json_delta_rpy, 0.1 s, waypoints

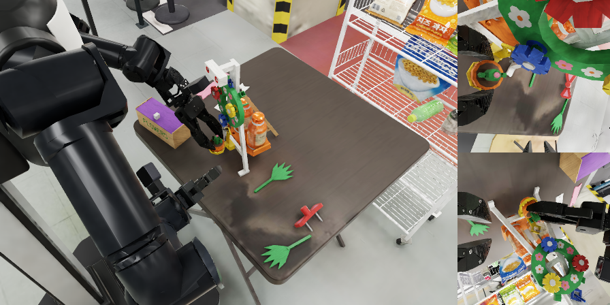R 306 -157 -7, 91 29 -30, 40 -44 81, 27. L 396 -46 -55, 21 -68 -71, -93 -36 6, 47. Camera -38 -644 820, 39 49 -78, 78 -63 0

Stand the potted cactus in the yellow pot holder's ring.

{"right": {"position": {"x": 0.4, "y": 0.6, "z": 0.4}, "rotation": {"roll": 0.1, "pitch": 0.0, "yaw": 0.1}}, "left": {"position": {"x": -0.6, "y": 1.1, "z": 0.3}, "rotation": {"roll": 0.1, "pitch": 0.0, "yaw": 0.0}, "grip": 0.66}}
